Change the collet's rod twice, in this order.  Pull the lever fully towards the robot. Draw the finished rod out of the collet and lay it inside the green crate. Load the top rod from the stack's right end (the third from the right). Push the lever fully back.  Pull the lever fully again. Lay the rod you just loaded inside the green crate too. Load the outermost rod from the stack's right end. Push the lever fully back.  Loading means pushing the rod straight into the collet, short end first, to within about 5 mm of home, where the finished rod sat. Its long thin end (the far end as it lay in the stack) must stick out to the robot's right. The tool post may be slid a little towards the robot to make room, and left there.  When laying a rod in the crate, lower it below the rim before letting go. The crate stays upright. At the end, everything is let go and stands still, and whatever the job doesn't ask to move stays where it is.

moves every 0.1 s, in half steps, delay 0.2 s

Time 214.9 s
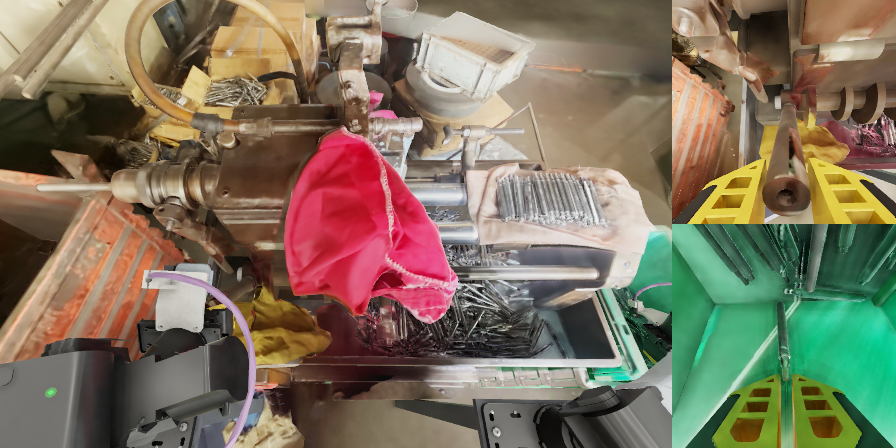C562 R686701264504584447600496502004 L452615279498575567600506497026

R495514506506502501500
R493514505506502501500
R493514505506502501500
R493514505506502501500
R482528496504502504500
R469540489503504508500
R461552486503504510500
R454562483505504513500
R450566482505504513500
R448570482504506515500
R451568485507506513500
R448570482506506515500
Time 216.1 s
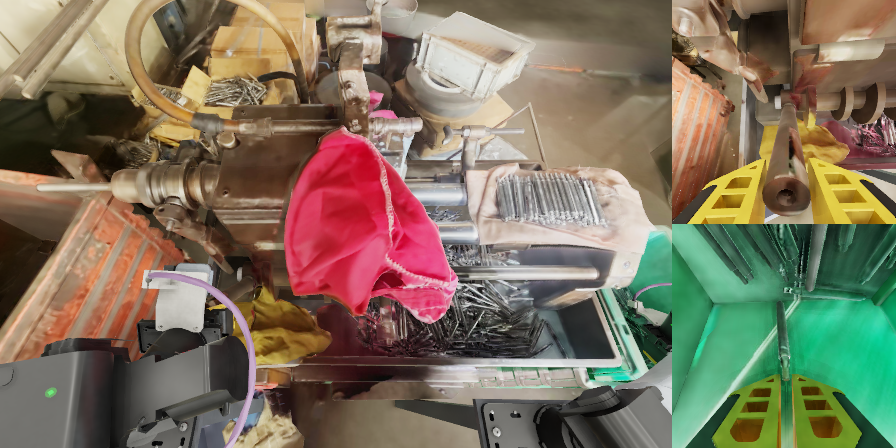C562 R686701264505584446600496502004 L452615279498575567600506497026

R469542490503504508500
R492514497502500500500
R490516497
R489518495
R488518497
R488518497
